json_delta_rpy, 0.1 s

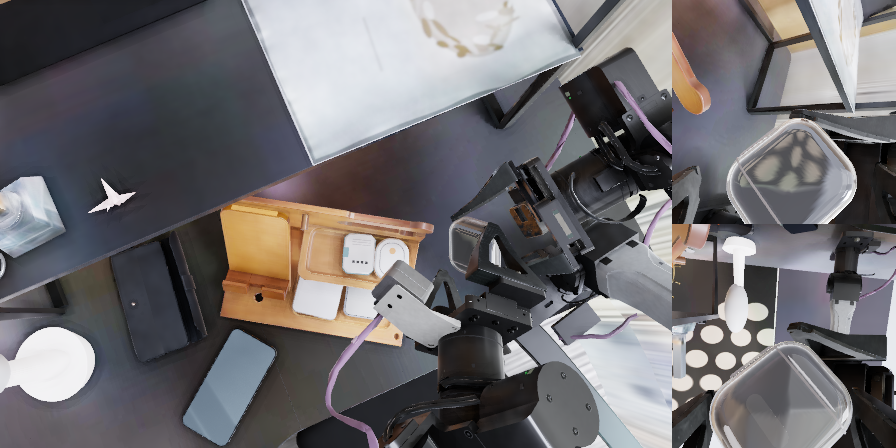R 120 -158 263, 11 94 -33, -99 9 -9, 69. L 116 -134 269, 64 -61 -46, 13 -50 85, 89. Camera 151 5 787, 14 -10 -99, -58 -81 0

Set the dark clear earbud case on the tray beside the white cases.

{"right": {"grip": 0.47}, "left": {"position": {"x": -1.9, "y": 0.7, "z": -0.7}, "grip": 0.99}}
